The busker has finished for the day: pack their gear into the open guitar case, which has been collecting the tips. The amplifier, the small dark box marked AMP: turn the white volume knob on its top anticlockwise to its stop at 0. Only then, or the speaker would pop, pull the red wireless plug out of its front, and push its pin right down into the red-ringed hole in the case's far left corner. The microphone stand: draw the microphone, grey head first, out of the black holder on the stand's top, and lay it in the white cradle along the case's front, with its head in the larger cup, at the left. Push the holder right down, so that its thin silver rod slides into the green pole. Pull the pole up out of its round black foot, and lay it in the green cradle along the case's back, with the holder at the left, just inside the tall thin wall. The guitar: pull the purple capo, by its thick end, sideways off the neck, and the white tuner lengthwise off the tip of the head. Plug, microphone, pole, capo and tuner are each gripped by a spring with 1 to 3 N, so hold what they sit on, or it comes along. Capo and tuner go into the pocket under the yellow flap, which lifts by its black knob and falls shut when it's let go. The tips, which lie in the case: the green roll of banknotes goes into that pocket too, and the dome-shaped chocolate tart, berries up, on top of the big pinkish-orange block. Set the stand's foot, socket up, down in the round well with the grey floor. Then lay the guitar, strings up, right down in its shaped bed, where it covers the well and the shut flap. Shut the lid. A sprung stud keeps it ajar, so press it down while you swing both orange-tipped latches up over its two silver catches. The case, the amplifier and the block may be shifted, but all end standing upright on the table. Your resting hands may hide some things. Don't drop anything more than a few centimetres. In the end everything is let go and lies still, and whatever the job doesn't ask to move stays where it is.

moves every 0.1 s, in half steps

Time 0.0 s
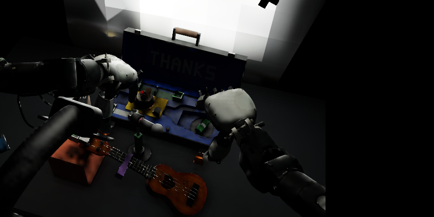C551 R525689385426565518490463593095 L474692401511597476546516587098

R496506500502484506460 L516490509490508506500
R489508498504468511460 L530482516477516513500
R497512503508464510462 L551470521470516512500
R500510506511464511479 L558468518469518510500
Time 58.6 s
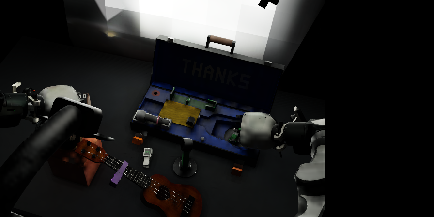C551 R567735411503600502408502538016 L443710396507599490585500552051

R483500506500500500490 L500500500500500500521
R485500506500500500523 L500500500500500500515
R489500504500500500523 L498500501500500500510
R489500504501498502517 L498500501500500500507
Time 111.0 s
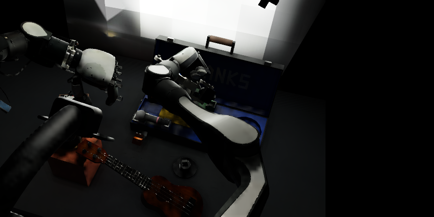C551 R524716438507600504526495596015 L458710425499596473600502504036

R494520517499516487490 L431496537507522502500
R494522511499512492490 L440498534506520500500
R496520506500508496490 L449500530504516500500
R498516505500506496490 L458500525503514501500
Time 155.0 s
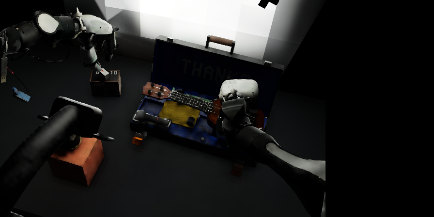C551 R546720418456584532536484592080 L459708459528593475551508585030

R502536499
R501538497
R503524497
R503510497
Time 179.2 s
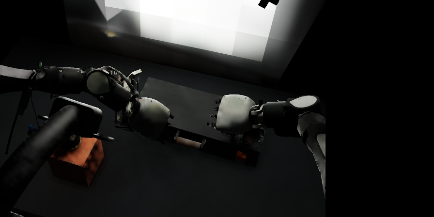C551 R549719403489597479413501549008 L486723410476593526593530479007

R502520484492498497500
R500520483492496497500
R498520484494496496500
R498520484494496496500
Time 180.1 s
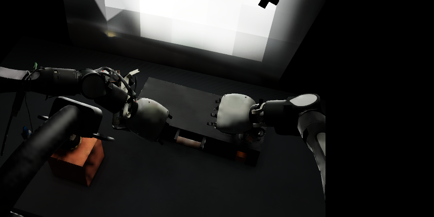C551 R549718403490597478413501548008 L485719409477593529594529480007

R525440471 L459434494
R541432456 L442426505
R554432445 L427424511
R558432443 L424424514
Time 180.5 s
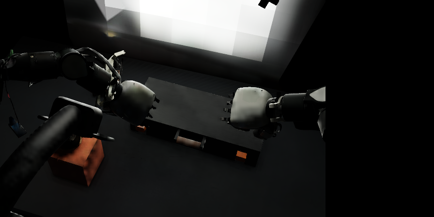C551 R555707397490597479412501548008 L477707411477592531593529480007

R549442449 L432434511494498502500
R540450454 L440444506
R523472470 L464468497494500500500
R507490484 L483488489494500500500
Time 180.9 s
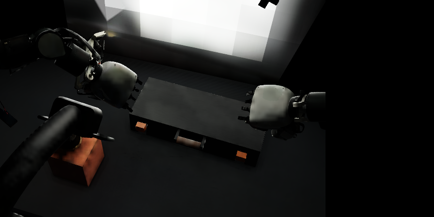C551 R563697390489597480413500549008 L467696415478592531594529482007

R501500491 L492500486494500502500
R497502493 L495504482493502503500
R497502493 L497504482493502503500
R497502493 L497504482493502503500
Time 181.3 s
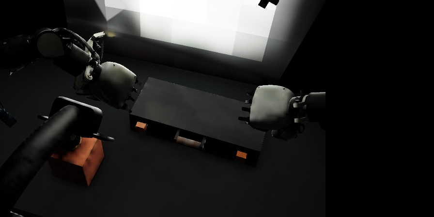C551 R563697390489597479413501549008 L467696414477593529594529481007

R498500494 L498502490
L500502494
hold
hold
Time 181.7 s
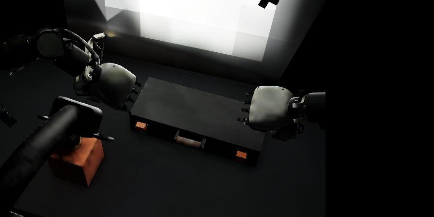C551 R562697390489597478412501548008 L467696413477593528593529480007

hold
R500500500499502498540 L499500498500500500540
R500500500499502498540 L500500500500500500540
R499500503500500500540 L500500500500500500540
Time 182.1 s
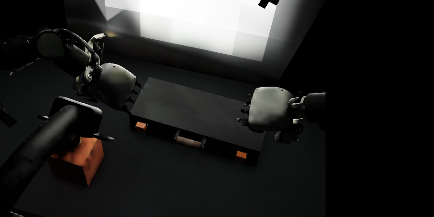C551 R562697389490597477413502549027 L467696413477593528593529480027

R501500502501500502540 L500500500500500500540
R501500502500500500538 L500500500500500500537
R502500499500500500528 L500500500500500500527
R500500500500500500518 L500500500500500500518
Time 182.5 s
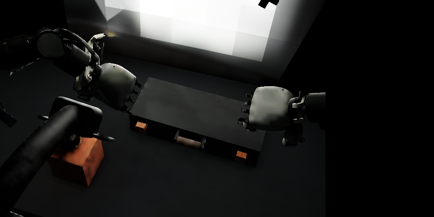C551 R562697389489597478413501549065 L467696413477593528593529480064

R500500500500500500511 L500500500500500500512
R500500500500500500508 L500500500500500500508
R500500500500500500506 L500500500500500500506
R500500500500500500505 L500500500500500500505
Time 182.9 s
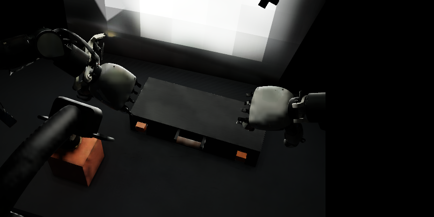C551 R562697389489597478413501549070 L467696413477593528593529480069

L500500500500500500505
L500500500500500500505
hold
hold
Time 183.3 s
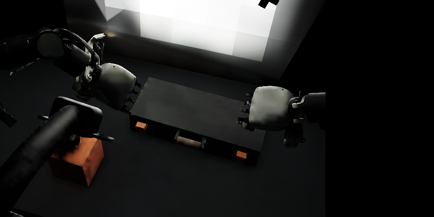C551 R562697389489597478413501549071 L467696413477593528593529480070

hold
hold
hold
hold
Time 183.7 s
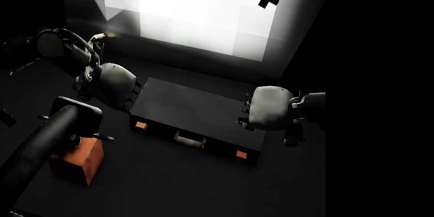C551 R562697389489597478413501549071 L467696413477593528593529480070

hold
hold
hold
hold
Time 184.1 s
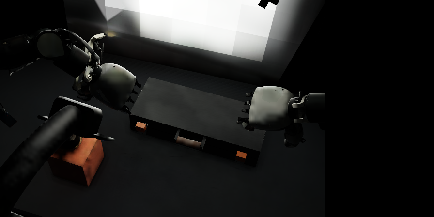C551 R562697389489597478413501549071 L467696413477593528593529480070

done
